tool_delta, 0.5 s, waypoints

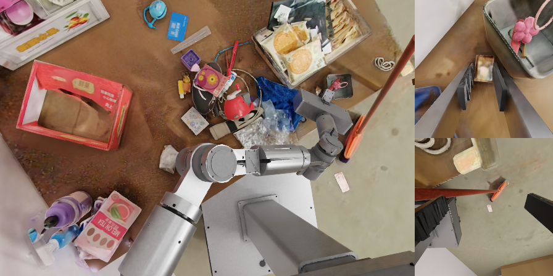R 797 877 200, 0 100 -3, 98 1 18, 96. L 445 942 158, 25 79 56, 91 0 -41, 22. Camera 960, 8 100 1, 100 -8 0

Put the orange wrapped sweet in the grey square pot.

L499500488499500500489
